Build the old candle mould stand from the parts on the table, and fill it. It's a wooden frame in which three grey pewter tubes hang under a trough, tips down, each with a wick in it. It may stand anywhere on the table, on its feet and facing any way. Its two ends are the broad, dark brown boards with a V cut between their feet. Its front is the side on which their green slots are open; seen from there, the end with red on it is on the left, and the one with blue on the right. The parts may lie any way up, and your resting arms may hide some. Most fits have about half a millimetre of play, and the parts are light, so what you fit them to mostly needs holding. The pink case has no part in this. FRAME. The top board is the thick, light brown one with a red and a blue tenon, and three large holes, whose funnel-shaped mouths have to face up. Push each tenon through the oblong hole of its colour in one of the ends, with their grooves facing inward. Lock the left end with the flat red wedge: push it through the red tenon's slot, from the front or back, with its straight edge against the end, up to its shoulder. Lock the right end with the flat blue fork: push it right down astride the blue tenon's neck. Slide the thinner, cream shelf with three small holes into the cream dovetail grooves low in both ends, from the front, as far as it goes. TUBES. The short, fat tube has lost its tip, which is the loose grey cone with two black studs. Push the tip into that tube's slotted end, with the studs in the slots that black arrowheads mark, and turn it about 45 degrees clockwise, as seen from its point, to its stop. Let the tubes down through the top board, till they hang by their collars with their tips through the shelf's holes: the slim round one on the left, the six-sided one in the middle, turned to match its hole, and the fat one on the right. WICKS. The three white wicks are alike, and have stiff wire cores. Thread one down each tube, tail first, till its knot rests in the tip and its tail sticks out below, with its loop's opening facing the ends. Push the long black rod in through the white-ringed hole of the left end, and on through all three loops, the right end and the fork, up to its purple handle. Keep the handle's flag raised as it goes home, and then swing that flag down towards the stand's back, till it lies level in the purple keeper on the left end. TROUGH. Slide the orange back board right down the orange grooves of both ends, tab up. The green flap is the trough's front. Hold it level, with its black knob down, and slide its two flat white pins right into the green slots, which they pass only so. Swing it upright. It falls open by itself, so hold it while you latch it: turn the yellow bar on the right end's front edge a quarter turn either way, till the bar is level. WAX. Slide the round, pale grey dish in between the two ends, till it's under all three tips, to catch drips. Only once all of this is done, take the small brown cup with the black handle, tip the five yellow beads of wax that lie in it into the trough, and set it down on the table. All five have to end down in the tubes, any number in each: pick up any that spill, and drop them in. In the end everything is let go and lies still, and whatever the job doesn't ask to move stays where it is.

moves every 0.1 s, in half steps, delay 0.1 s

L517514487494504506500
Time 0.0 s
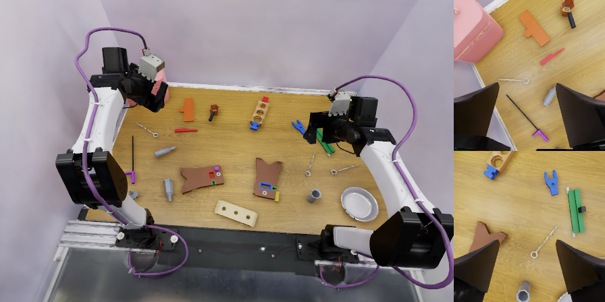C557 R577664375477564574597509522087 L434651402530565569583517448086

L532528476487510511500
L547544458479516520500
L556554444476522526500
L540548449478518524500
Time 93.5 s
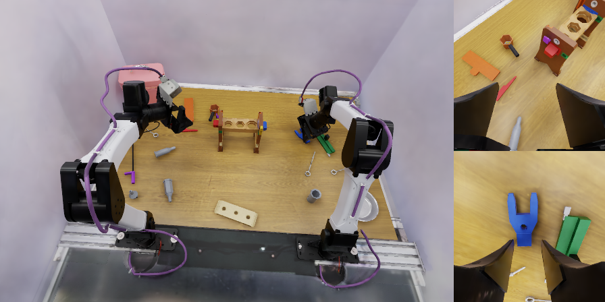C557 R588708401484594532591501542043 L461662393570539559564500423087

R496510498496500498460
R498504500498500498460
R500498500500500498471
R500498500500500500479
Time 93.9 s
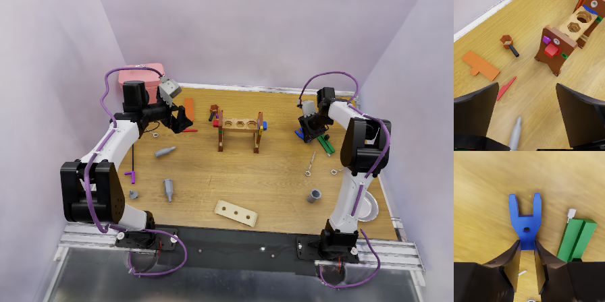C557 R587710401485594530591501542021 L461662393570539559564500423087

R500498500500500500479
R500498500500500500479
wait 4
R500474498
R500448498
R488428495497508508490
R474412498495516518490
R459414493492526529490
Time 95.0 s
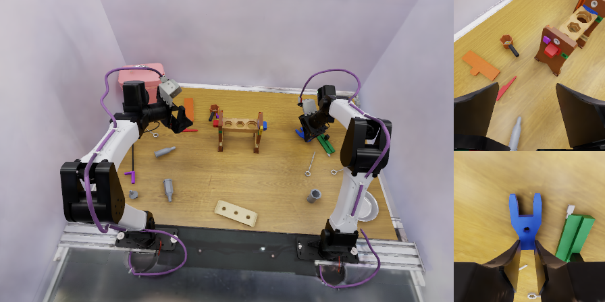C557 R587706401485595529591502541021 L461662393570539559564500423087

R447422484487532537490
R440430476483534543490
R436432475481536545490
R434430477479536546490
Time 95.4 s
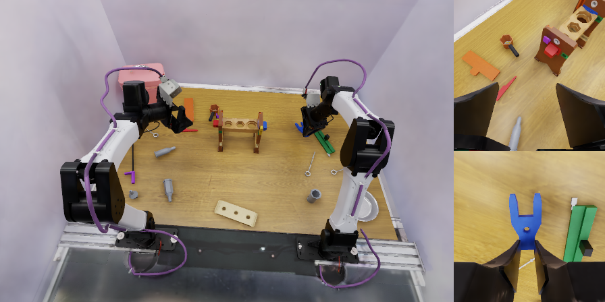C557 R582698400477594527595516526021 L461662393570539559564500423087

R434430477477536548490
R434428479477536548490
R434434477473536546490
R436436475471536546490
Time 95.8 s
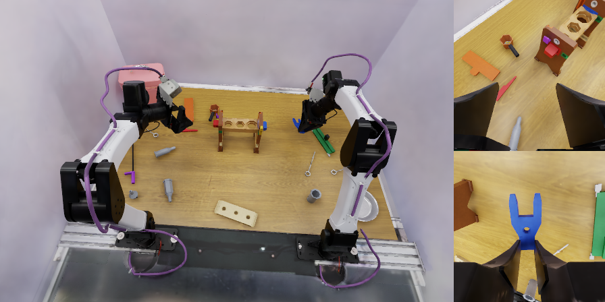C557 R575690399465591524594534507021 L461662393570539559564500423087

R436434477469536546490
R438436476467536547490
R438436476467534547490
R442436478465534545490
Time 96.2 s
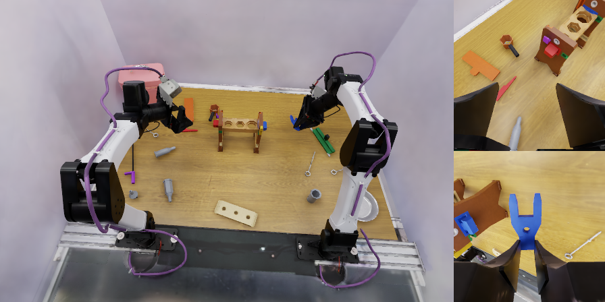C557 R568682396454586521586549485021 L461662393570539559564500423087

R442436478465534545490
R445436482463534545490
R447436482463532545490
R449436484463532543490
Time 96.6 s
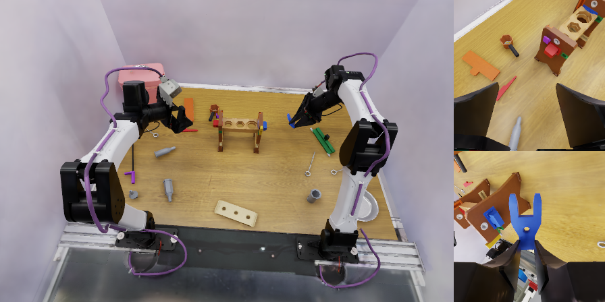C557 R562676394444581517573558463021 L461662393570539559564500423087

R451436486461532543490
R453438487461530543490
R455438489459530543490
R457440491459530543490
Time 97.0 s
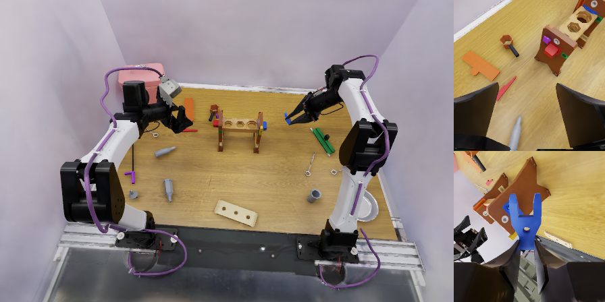C557 R557670393435574514556560443021 L461662393570539559564500423087

R459442491457530543490
R461444493457528543490
R463446493455528543490
R465450493453526542490
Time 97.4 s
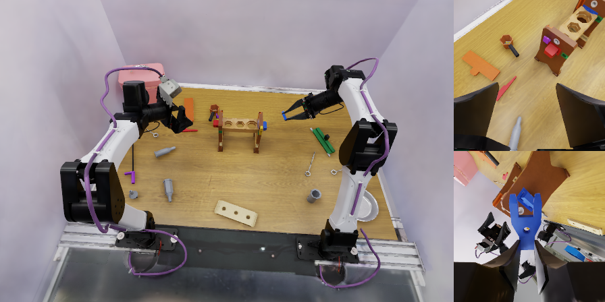C557 R552665393426566512538556426021 L461662393570539559564500423087

R467454492451526542490
R471456492449524542490
R471458494447524542490
R474456496447522542490
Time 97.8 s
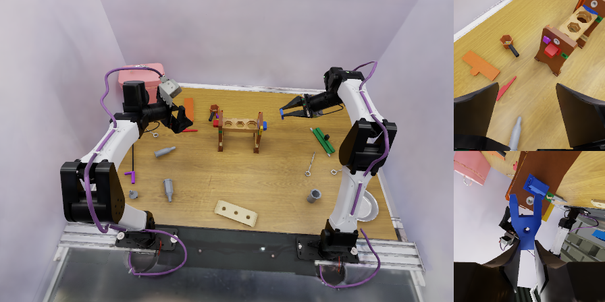C557 R549662394420559511522545414021 L461662393570539559564500423087

R476458496447522542490
R476462498445520542490
R478466500443520542490
R472474502449518540490
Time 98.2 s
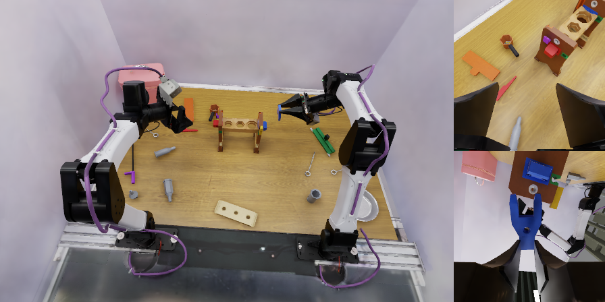C557 R546658394413549508505525403021 L461662393570539559564500423087

R466488504453516540490
R466500502466512531490
R470494504484508525490
R478482504497504518490
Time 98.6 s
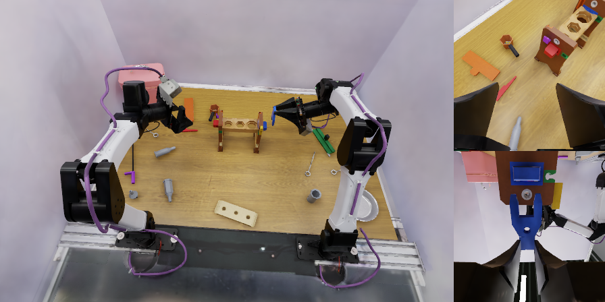C557 R541662394409541504496501400021 L461662393570539559564500423087

R484472501505502516490
R486466499507502516490
R485470493505500516490
R485470491505500514490
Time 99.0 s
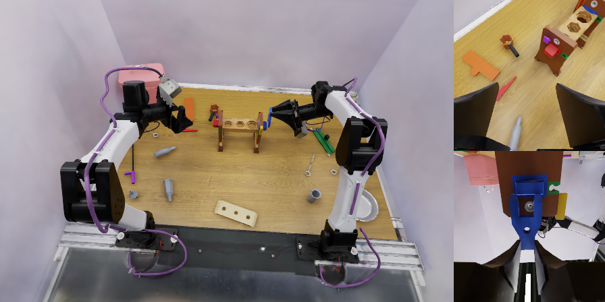C557 R539666396408539505494499400021 L461662393570539559564500423087

R485464491507500514490
R489458491509500513490
R491454489507498514490
R493450488509498513490
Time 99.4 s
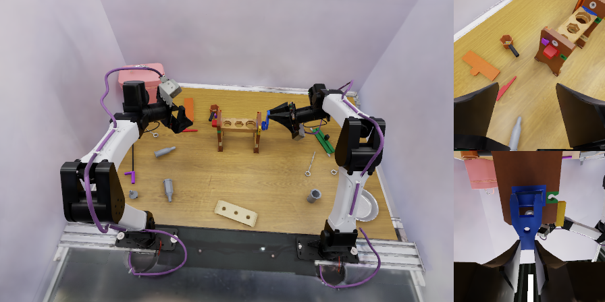C557 R538669396408539505493497400021 L461662393570539559564500423087

R495448488507498514490
R495448488507498514490
R495448486507498514490
R495452488507498514490
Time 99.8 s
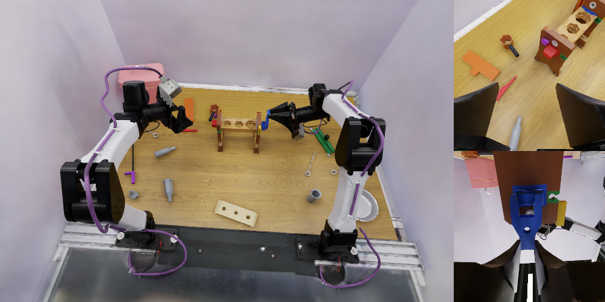C557 R538668396408539506493498400021 L461662393570539559564500423087

R495462490505498512490
R498482494503498508490
hold
R502512502
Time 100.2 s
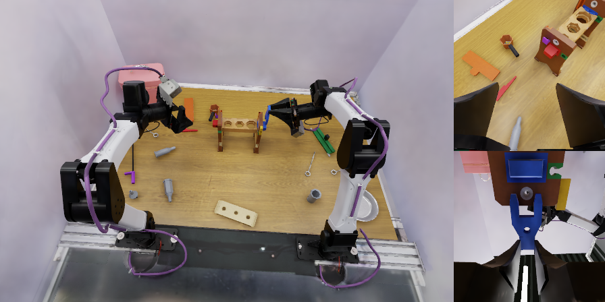C557 R537661394406533506494502400021 L461662393570539559564500423087

R502514502
R502514504
R502514502
R502512504
R502512504
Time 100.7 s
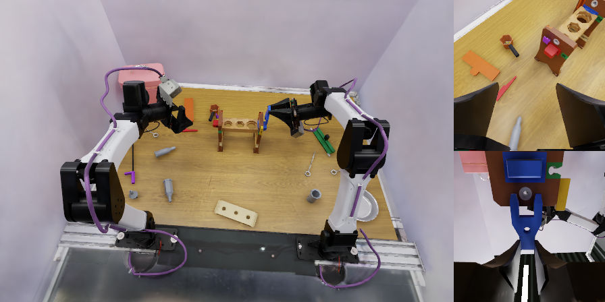C557 R537661394405532506494501400021 L461662393570539559564500423087

R502512504
R502512504
R502510504
R502510504
R502508502
hold
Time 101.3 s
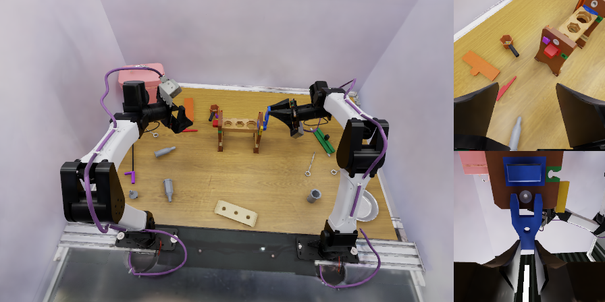C557 R537662394405532506494500400021 L461662393570539559564500423087

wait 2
R496504500
R492508501500502496490
R488512503
R484514503
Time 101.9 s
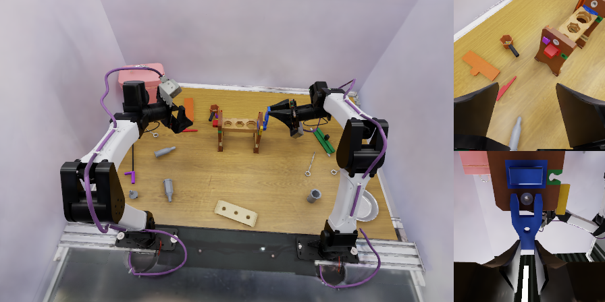C557 R537663395406533506494501400021 L461662393570539559564500423087

R480508501
R484502501
R488498499
R492498499
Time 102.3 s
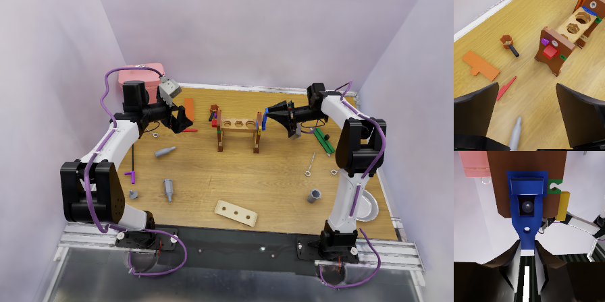C557 R535665395406532506494500400021 L461662393570539559564500423087

R494498496
R494498496
R494498496
R494498496
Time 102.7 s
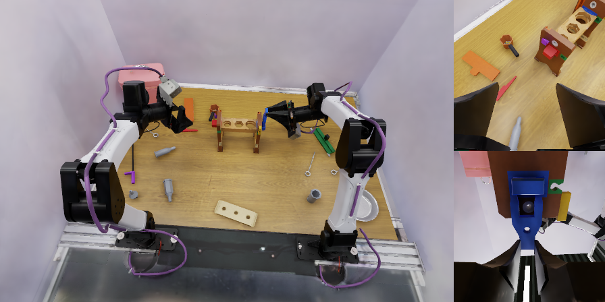C557 R535665395406532506493500400021 L461662393570539559564500423087

R494498496
R496498496
hold
hold
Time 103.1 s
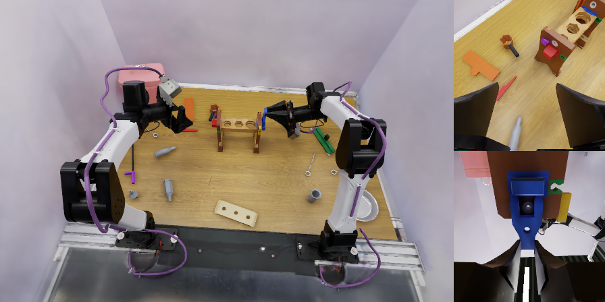C557 R534665395406533507493501400021 L461662393570539559564500423087

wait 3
R498498498
R496498498
R496498500
hold
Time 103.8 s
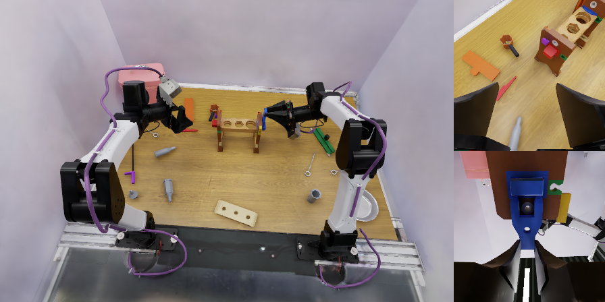C557 R534665395406534507493501400021 L461662393570539559564500423087

hold
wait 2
R498500500
R498504500
R498506500
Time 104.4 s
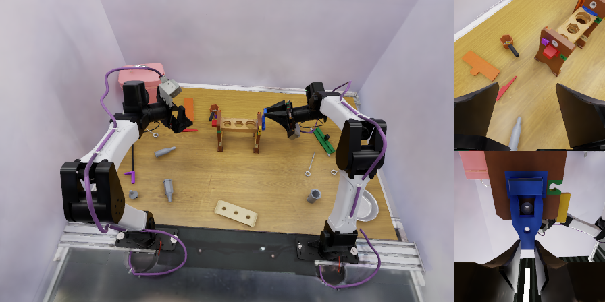C557 R534665395406534507493500400021 L461662393570539559564500423087

R498510500
R498512500
R498514500
R498514500
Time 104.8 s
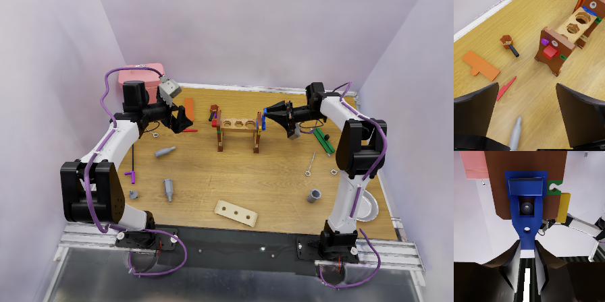C557 R534665395406534507493501400021 L461662393570539559564500423087

R498514500
R498514500
R498514500
R498514500
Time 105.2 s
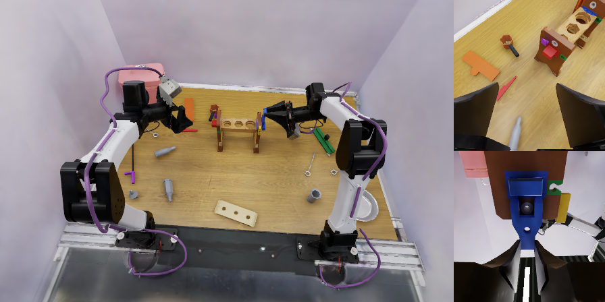C557 R534665395406533507493501400021 L461662393570539559564500423087

R500514500
R500512502
R502502504
R502498504
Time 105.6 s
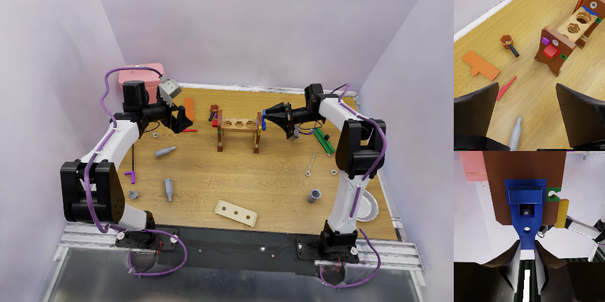C557 R533667394407535507493501400021 L461662393570539559564500423087

R502498504
R502498504
R502496502
R502492502
R502490502
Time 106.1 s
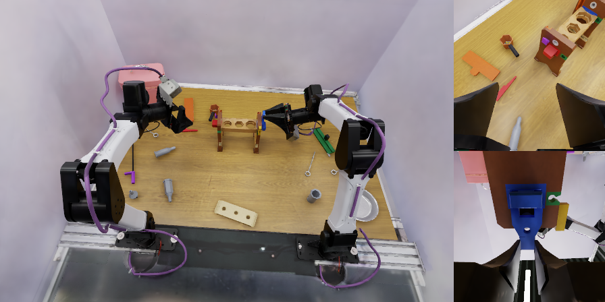C557 R533668395407535506493500400021 L461662393570539559564500423087

R502488502
R502490502
R502490502
R502490502
R500490502
R500492500
R498494500
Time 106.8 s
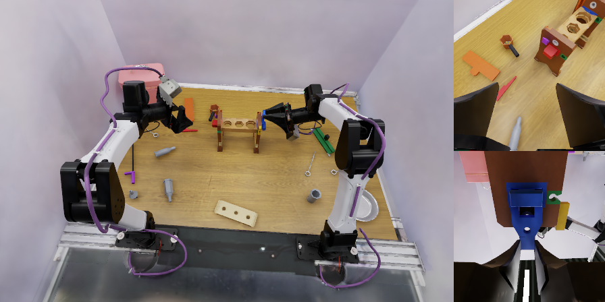C557 R533667395407535507493501400021 L461662393570539559564500423087

R500494500
R500496500
hold
hold
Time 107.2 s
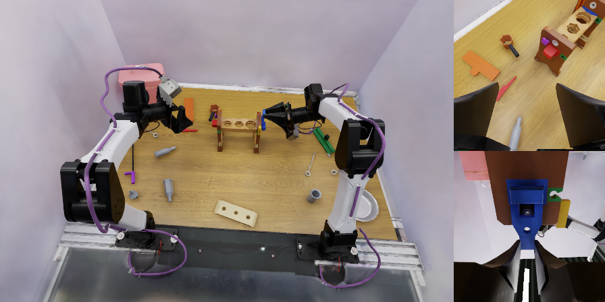C557 R533667395406534506494501400021 L461662393570539559564500423087

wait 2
R502518500496502496490
R504534502495502492490
R506548502493502490490
R506562500491502489490
R506562500491502489490
R506562500493504488490
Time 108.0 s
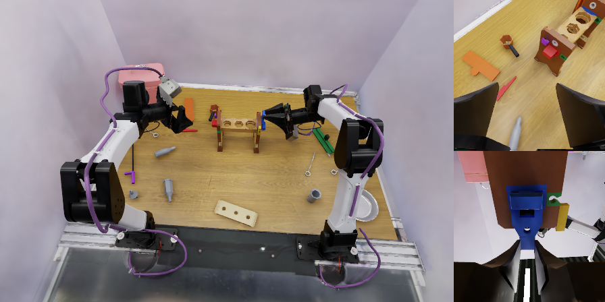C557 R533668395406534506494500400021 L461662393570539559564500423087

R508578497489506483490
R512598497486506477490
R512608497482508469490
R514618497479508465490
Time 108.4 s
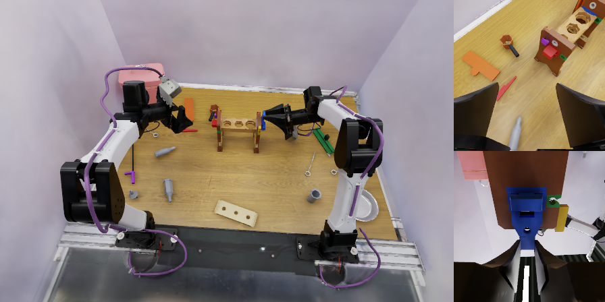C557 R533669395405532506494501400021 L461662393570539559564500423087

R512616495479508465490
R512616495479508465490
R508586497484506475490
R506558500491504485490
R504540500495504490490
R502524500498502494490
R500526500498502494490
R502528500497502492490
R502528500497502492490
R502528500497502492490
R502528500497502492490
R502528500497502492490
R502528500497502492490
R502526500497502492490
R502526500497502492490
R502526500497502492490
R502526500497502492490
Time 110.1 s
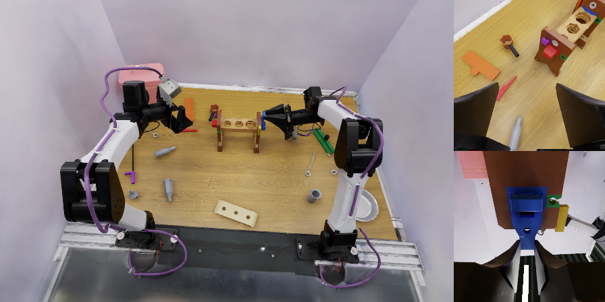C557 R533669395405531506494501400022 L461662393570539559564500423087

R502526500497502492490
R502524500497502492490
R502524500497502490490
R502524500497502490490
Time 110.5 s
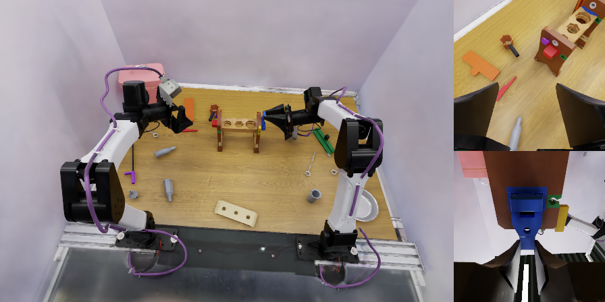C557 R533669395405530506494501400022 L461662393570539559564500423087

R502534500493504486490
R504542500489506483490
R506564500486506477490
R508588499482508471490
R510604497480508467490
R514622497475510462490
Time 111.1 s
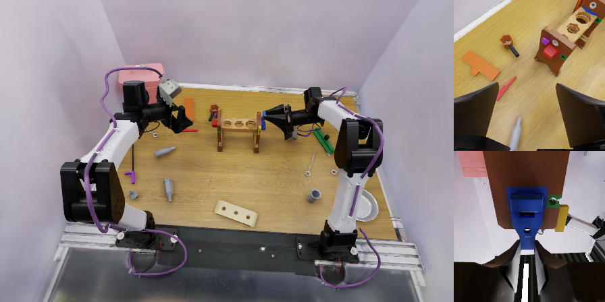C557 R533669395405529506494501400021 L461662393570539559564500423087

R516638495473510456490
R520654495470510448490
R520650495470510450490
R520648497472510450490
R520648497472510450490
R518648497472510450490
R518648497472510450490
R518648497472510450490
R520648497472510450490
R520648497472510450490
R520648497472510450490
R518648497472510450490
R518648495472510450490
R520648497472510450490
R520648497472510450490
R500500500500500500490
hold
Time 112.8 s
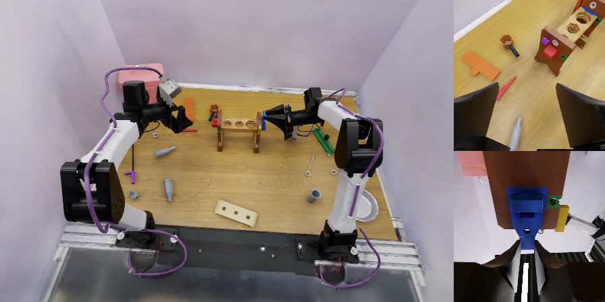C557 R533669395404529506494501400021 L461662393570539559564500423087

R500506500
R500510498496502496490
R500512498496502496490
R504542500489504485490
R506572500480508471490
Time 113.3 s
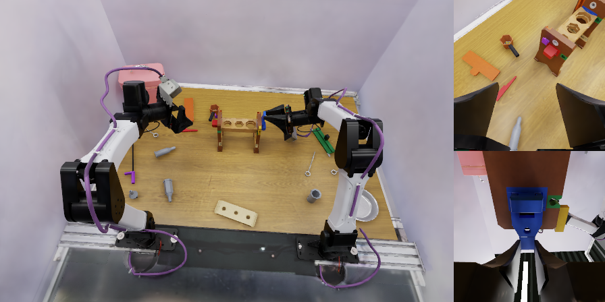C557 R534669395404528506494502400021 L461662393570539559564500423087

R506586500478508468490
R508598499477508466490
R510614499475510462490
R512628497473510458490
R514646495468512452490
R514644497470510452490
R518658497468512446490
R518658497468512446490
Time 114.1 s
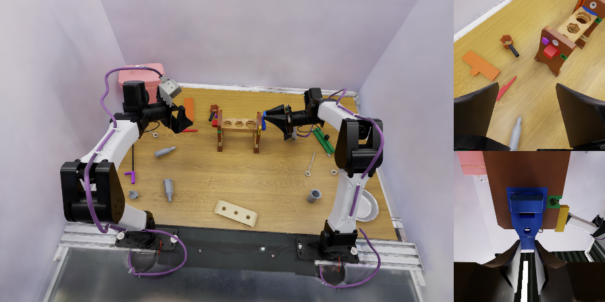C557 R534669395404527506494502400021 L461662393570539559564500423087

R518658495466512448490
R518656497468512448490
R518656497468512448490
R518656497468512448490
R518656497468512448490
R518656497468512448490
R518656497468512448490
R518656497468512448490
R518656497468512446490
R518654497468512448490
R518654497466512448490
R518654497468512448490
R500500500500500500490
hold
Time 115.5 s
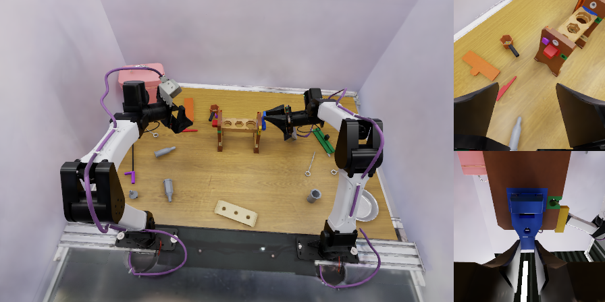C557 R534669395404527506494502400021 L461662393570539559564500423087

R500506500
R500510498496502496490
R500512498494502494490
R500504498493502492490
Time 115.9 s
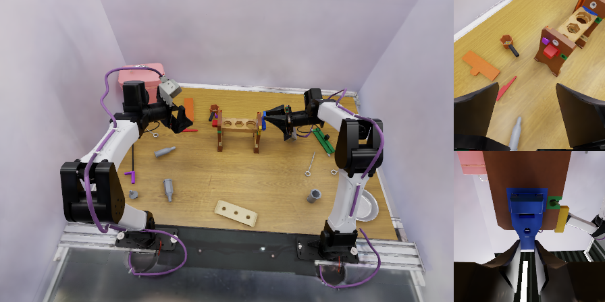C557 R534669395404527506494502400021 L461662393570539559564500423087

R498496498491502491490
R498494500491502489490
R500492500491504487490
R500484500491502489490
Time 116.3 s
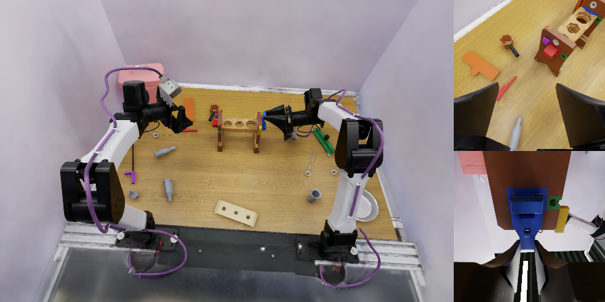C557 R534669395404528506494502400021 L461662393570539559564500423087

R498476500493502490490
R498466498493502492490
R498460498498502494490
R498460498
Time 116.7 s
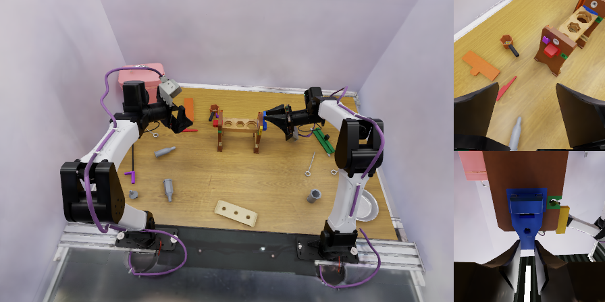C557 R534669395405532506493499400021 L461662393570539559564500423087

R498460498
R498462498
R500462498
R500462500
R500462498
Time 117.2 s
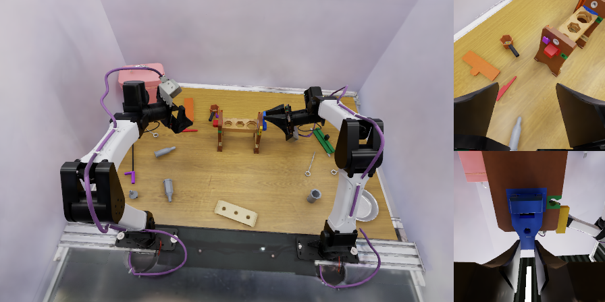C557 R534669395406532506493498400021 L461662393570539559564500423087

R498462498
R498464498
R498466500
R498470500504498506490
